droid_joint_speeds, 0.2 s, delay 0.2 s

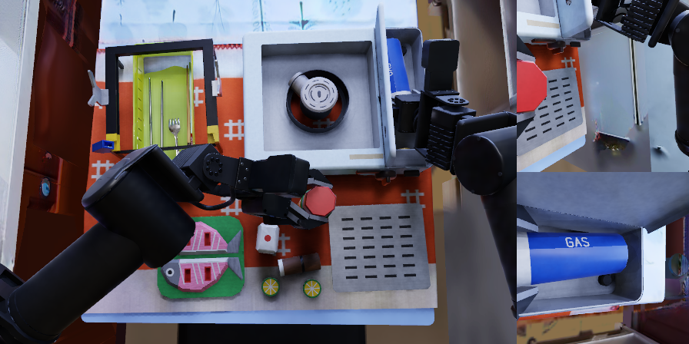R joints -15 -23 17 -87 -44 57 -19, 523 -236 51, 56 8 -82, 7 -100 -5, 54. L joints -16 28 -47 -112 0 31 -58, 309 -67 173, -13 -81 -58, -99 15 0, 46. Camera 230 11 843, 19 2 -98, 1 -100 -2

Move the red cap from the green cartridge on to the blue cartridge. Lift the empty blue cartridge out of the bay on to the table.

[0.03, -0.07, -0.23, -0.42, -0.23, 0.39, -0.23, 0.88, -0.03, 0.01, 0.04, -0.17, 0.03, 0.17, -0.04, 1.00]
